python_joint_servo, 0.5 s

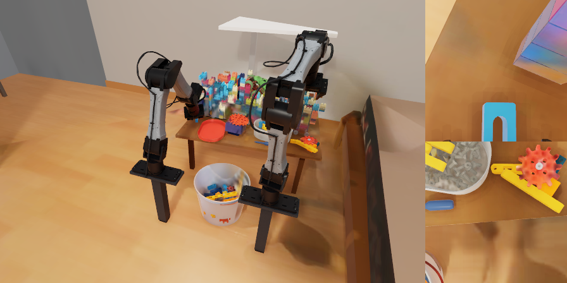R joints -12 77 98 -83 -5 -11, 279 -273 603, 47 0 -88, 0 -100 0, 98. L joints -2 110 57 0 -9 -24, 451 242 316, 60 14 -78, 38 -92 13, 40. Camera -661 -246 998, 77 27 -57, 33 -94 0
right.servo_j([-0.210, 1.346, 1.707, -1.447, -0.095, -0.184])
right.gripper.move(0.098)
left.servo_j([-0.036, 1.913, 0.992, 0.002, -0.163, -0.417])
left.gripper.move(0.040)

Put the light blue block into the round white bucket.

left.servo_j([-0.035, 1.926, 0.991, 0.006, -0.148, -0.398])
left.gripper.move(0.041)
